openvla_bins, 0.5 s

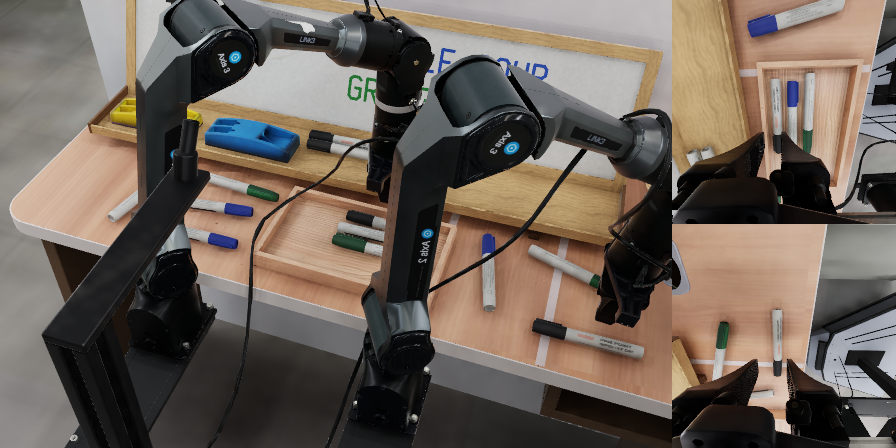R 332 96 902, -11 68 73, -32 67 -67, 37. L 78 -48 1052, 0 73 68, -36 63 -69, 22. Camera 765, 0 -73 -68

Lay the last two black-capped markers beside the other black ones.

120 159 157 126 118 137 97 126 160 154 125 126 131 55
